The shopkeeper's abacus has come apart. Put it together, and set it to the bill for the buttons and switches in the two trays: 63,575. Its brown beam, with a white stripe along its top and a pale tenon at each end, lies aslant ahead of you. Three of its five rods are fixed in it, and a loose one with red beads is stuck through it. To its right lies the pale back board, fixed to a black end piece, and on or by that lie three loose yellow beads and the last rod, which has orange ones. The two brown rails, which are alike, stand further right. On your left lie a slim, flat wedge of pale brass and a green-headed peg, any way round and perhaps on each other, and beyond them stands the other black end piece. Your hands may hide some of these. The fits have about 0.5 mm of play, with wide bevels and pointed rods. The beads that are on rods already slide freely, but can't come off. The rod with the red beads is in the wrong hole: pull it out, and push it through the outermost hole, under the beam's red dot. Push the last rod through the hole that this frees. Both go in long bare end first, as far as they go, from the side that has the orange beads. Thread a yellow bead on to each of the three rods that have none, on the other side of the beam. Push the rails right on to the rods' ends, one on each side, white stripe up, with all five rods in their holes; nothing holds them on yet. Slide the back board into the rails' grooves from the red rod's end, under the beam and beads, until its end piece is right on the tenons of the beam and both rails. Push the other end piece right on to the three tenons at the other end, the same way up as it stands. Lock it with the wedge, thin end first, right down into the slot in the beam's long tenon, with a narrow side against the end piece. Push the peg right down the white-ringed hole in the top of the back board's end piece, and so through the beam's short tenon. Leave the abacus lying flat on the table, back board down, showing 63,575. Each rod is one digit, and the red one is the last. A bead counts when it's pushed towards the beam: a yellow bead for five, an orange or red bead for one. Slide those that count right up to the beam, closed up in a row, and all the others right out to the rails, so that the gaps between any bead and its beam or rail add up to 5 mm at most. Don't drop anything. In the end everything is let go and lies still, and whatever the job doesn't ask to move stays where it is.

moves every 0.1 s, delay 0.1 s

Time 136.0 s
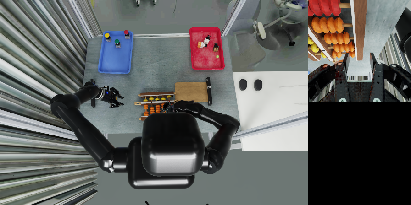C573 R507788316444583495504497400045e597740294 L446781340563578498493508599046e402687305

R502494501
R501497500
hold
R502501500
R502501500
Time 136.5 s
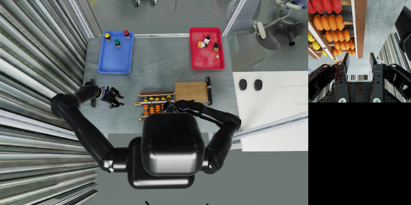C573 R508786316445583496505498400045e598737296 L446781340563578499492508599046e403686305

hold
hold
hold
L501501501e500501500
L504502502501500499500e500503500
L508503505502499499500e499507500
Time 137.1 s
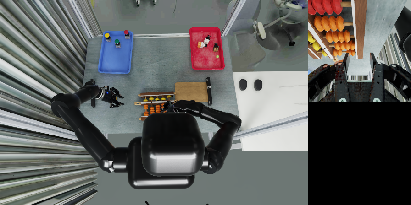C573 R508786316445583496505498400045e598737296 L447781340563577499492508599046e403687305

L511505507503499499500e499510500
L515506509504498497500e499513499
L517507511504497497500e498516499
L517506513504496497500e497519498
L518505516505495496500e497520497
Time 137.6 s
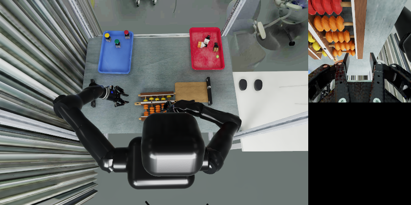C573 R508786316445583495505498400045e598737296 L454783345566575506490501599046e403692305

L518505518506494496500e497522496
L517505520506492496500e497524494
L514503522506490496500e496525492
L510502524505488497500e496526491
L504501525504486497500e496526489
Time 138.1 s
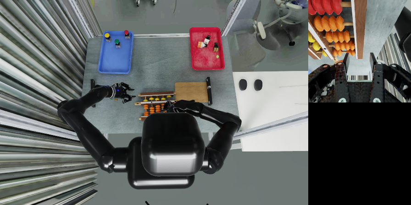C573 R508786316445583495505498400045e598737296 L465784358568568526474490596046e401705302

L498500526504484496500e495526487
L490501527503482496500e495526485
L483501526502480497500e495525484
L475501524501478498500e494524482
L467502521499478498500e494523480
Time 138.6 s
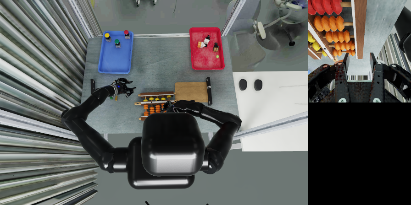C573 R508786316445583495505498400045e598737296 L459783373558562552443486581046e399717295

L460504517498478497500e494522479
L451505515498476498500e494520478
L445507509496475499500e494518477
L442509504495476499500e494516477
L439510499494477498500e494514477
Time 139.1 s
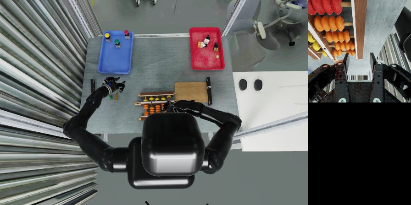C573 R508786316445583495505498400045e598737296 L436784380535563569414491551046e397727285

L437510493494477499500e494513476
L437510489494477499500e494511476
L441510484494479499500e495509478
L443509481494480499500e495507479
L446508479494482499500e495505480
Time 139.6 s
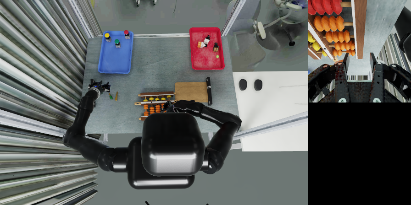C573 R508786316445583495505498400045e598737296 L406787374508570571401497514046e394733274

L452507479494484499500e496504483
L457507480495486499500e497503485
L464505481496488499500e497502487
L470504483496490499500e497501489
L478503487497493500500e498501492
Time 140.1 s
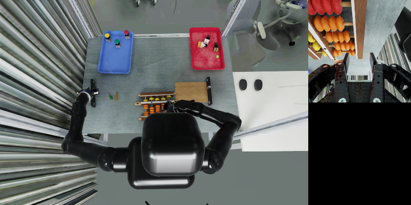C573 R508786316445583495505498400045e598737296 L388789366495575566400500493046e393734267

L486502492498496500500e499500495
L493501496e499500498
L496501498
L496501498
L497501498
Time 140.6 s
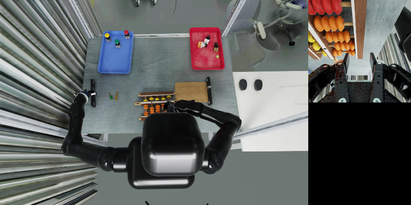C573 R508786316445583495505498400045e598737296 L384790364493576564401501488046e393735266

L497501498
L497500499
L498500499
hold
R500500501e500500500
R500500504502500501500e500500499
R499499508504501501500e501501499
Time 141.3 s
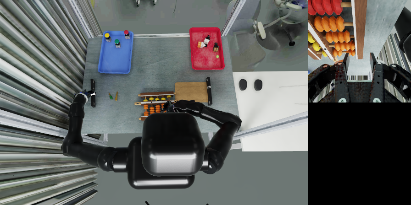C573 R508786317445583497505499400045e598737296 L384790363492576564401500488046e393735265

R500499511505502501500e501501498
R499499515507503502500e501502497
R500499519508503503500e502502496
R501498521509503503500e502502496
R503497524511503503500e503502495
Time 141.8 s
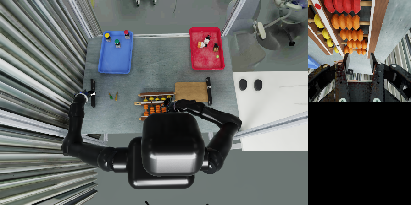C573 R508785326442581511501514401045e598738295 L384790363492576564401500488046e393735265

R504495527512503503500e503503495
R505494528513503503500e503503494
R505493529515503503500e503503494
R508492530515503503500e503503494
R510490530516502502500e504503493
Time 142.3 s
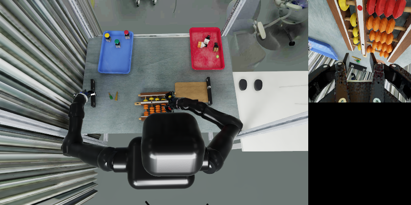C573 R510782340439572532495537407045e600739292 L384790363492576564401500488046e393735265

R511489530517501501500e504503493
R512488529518501500500e503503493
R514488528518500499500e504503492
R515487526518499499500e504503492
R517487524519499497500e504503491
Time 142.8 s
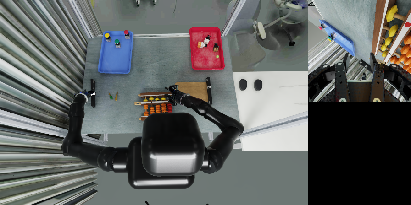C573 R516776356438557555495566425045e602740289 L384790363492576564401500488046e393735265

R517487521519498496500e504503491
R517488518518497495500e504503491
R519490516518496493500e504503491
R519492514517495491500e504502491
R520494512516496489500e504502491
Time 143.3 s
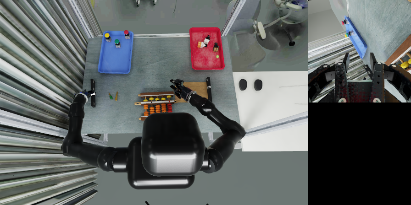C573 R526768368439539569510590457045e604742284 L384790363492576564401500488046e393735265

R521496509515495488500e504502491
R521499506514494487500e505502490
R522502505513495485500e504502490
R522505504511494484500e504502491
R523508502509494483500e504501491
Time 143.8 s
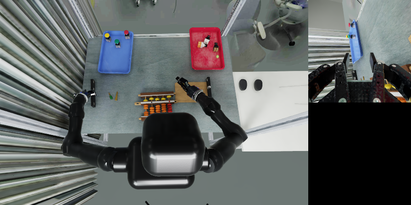C573 R537768372441537572539591485045e606743280 L384790363492576564401500488046e393735265

R526511501508495482500e504501491
R527513500506495482500e504501491
R529515499504496481500e504501491
R530516499504496480500e504501491
R532518498502497480500e504501491
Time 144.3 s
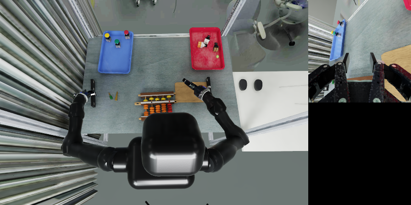C573 R552774372450548572570572501045e609743275 L384790363492576564401500488046e393735265

R533518497501498481500e504500492
R534517496500498481500e504500492
R535517495498498481500e503500492
R536516496498500482500e503500493
R535515495498500483500e503500493
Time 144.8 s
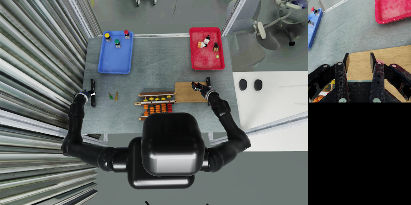C573 R568782371465562570589545504045e610743272 L384790363492576564401500488046e393735265

R534514494497500484500e503500493
R534512494497501485500e502500494
R532510493497502486500e502500494
R529508493497502487500e502500495
R527507493497501489500e502500496
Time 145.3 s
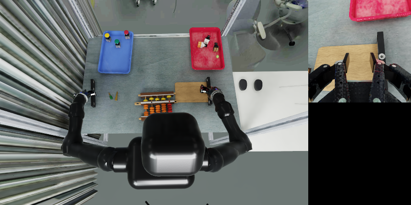C573 R586788369486572568599517502045e611743269 L384790363492576564401500488046e393735265

R524506494497501491500e502500496
R520505495497502492500e501500497
R515504496498501494500e501500498
R511503496498501496500e501500498
R507502497498501497500e501500498
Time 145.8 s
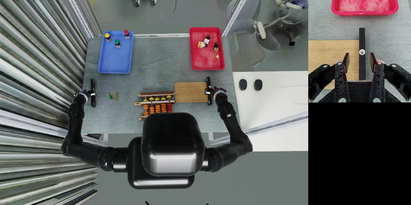C573 R596790366500576565600501499045e612743268 L384790363492576564401500488046e393735265

R503501499e500500499
hold
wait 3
R500512499 L500512500
R500522499 L500522500
R498520498 L503521500
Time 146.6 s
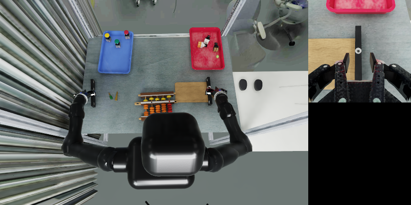C573 R598794366501576564600500498045e611744268 L383794363492576564401500488046e394736266

R498516499 L503516501
R499516500 L503515501
R498515499 L503515500
R499510499 L503511501
R499508499 L502509501
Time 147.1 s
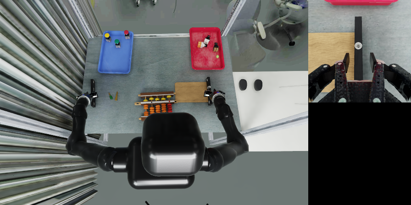C573 R598801366501577564600500498045e609746268 L383801363492576564401500487046e396739268

R499508499 L502508501
R498508499 L502508501
R498508499 L502507501
R499508500 L502507501
R499507500 L502507501
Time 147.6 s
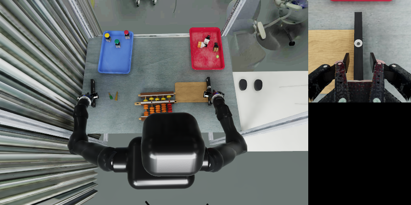C573 R598805366501577564600500498045e607747268 L383804363492576564401500488046e398740269

R498504500 L502505501
R498501500 L502502500
R499500500501499501460 L502501500500500500460
R499500500501499501460 L502501501500500500460
R501501499500500500469 L502501500500500500469
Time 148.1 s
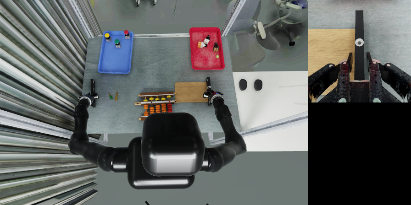C573 R597805366500576565600501499019e607748268 L383805363492576564401500487019e398740269

R501501499500500500481 L502501500500500500482
R501501499500500500481 L502501500500500500482
R500501499500500500481 L502501500500500500482
hold
hold
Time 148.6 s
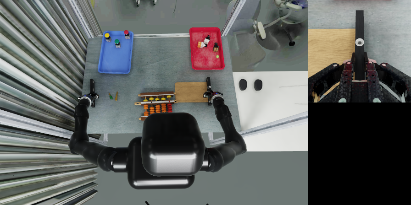C573 R597805366500576565600501499019e607748267 L384805363491576564401500487019e398740269

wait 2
R501501491 L501486500
R503500482 L501471500
R502501485500499500490 L495472501
R502501485 L507481494
R501500480500498500490 L521485488
R501501485 L515490491
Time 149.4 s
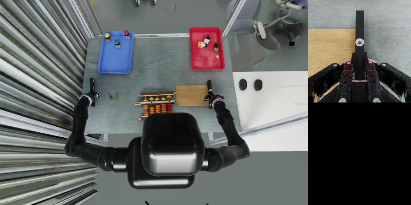C573 R598805358499576565600500501019e610747261 L390796361492577564401500487019e395738264

R501501489 L515495490501501500490
R501500487 L522497487
R501500484499499501490 L529499484500502501490
R500500490 L517499490
R500500491 L518499490
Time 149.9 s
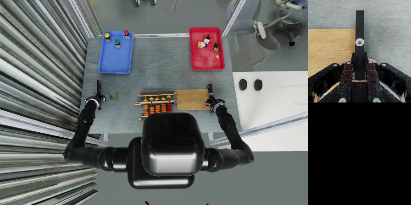C573 R600805352498576565600501502019e613744255 L401795355493576564401500490019e395739258

R500500487500499500490 L524498487
R501500484 L532500484
R501500491 L518501491
R500500492500499501490 L519500491500502500490
R500500489 L525498487
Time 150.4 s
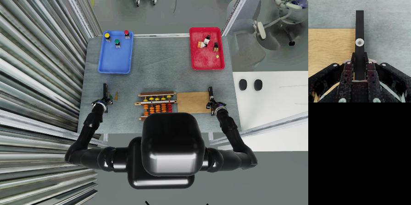C573 R600805346498576565600501503019e615743250 L413795349493576564400499490019e396742254

R499500487 L532500484
R499500493 L518500491
R496500498 L519500491500501499490
R493500499 L525499488
R491500499 L532500485500502500490
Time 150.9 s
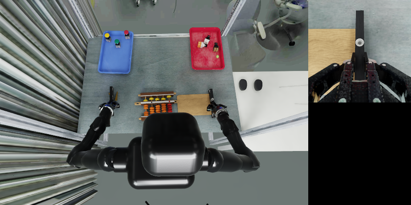C573 R600805343498576565600500503019e616742248 L426795342494576564400499491019e399744252

R492500500 L519499491
R495500500 L519500491
R496500500 L525500488
R496500500 L531500486500502499490
R496500500 L527505492e520517494
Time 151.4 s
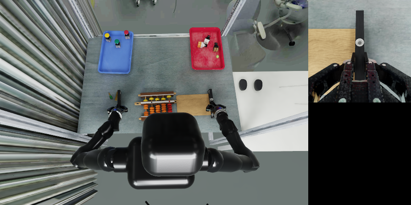C573 R599805342498576565600500503019e616742247 L440795336495576564400499494019e403749250

R496500501 L524510496e525520493
R497500501 L515509497
R497500500 L511508500
L509510502
L511509503e519512496
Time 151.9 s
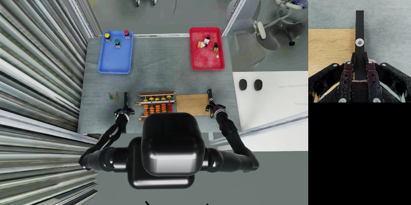C573 R598805342497576565600501503019e616742247 L449800334496576564400500495019e411755249

L505504503e516510494
L504505500
L503505501
L504505501
L503504502e511506497
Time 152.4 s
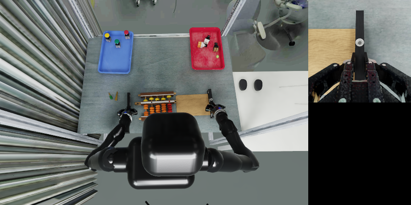C573 R598805342497576565600501503019e616742247 L453803335496577564400500495019e417758248

L503503503e512506496
L503505501
L502504501
L500502501
hold
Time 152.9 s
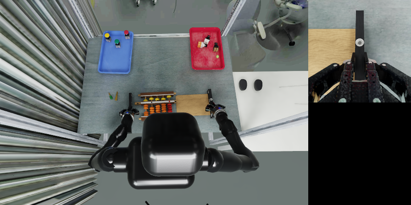C573 R598805342497576565600501503019e616742247 L455805335496576564400500494019e421760247

L498500501
L498500501
L498500501
L498500501
L498500501
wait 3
R499500501500499500490
R497500501
R495500500
R492500500
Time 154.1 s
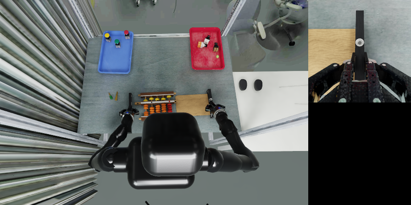C573 R597805342496576565600501504019e616742248 L455805335496576565400500494019e421760247

R491500500
R490500500
R494500500
R495500500
R494500500
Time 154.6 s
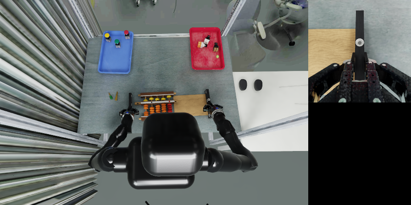C573 R594805342496576565600501504019e614744248 L455805335496576565400500494019e421760247

R494500501
R493500501
R493500500
R493500500
R497500500
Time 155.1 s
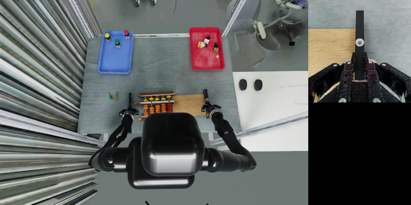C573 R591805342496576565600501504019e614744248 L455805335496576565400500494019e421760247

R498500501
R499500501
hold
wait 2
R485500500
R470500499
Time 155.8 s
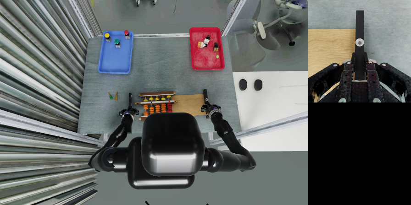C573 R589805342497576565600501504019e613745248 L455805335496576565400500494019e421760247

R473500499
R474500500
R468500500
R472500499
R473500499
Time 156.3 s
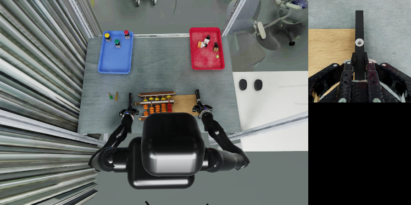C573 R575805341497576565600501504019e607751250 L455805335496576565400500494019e421760247

R469500500
R473500500
R473500499
R468500499
R473500500
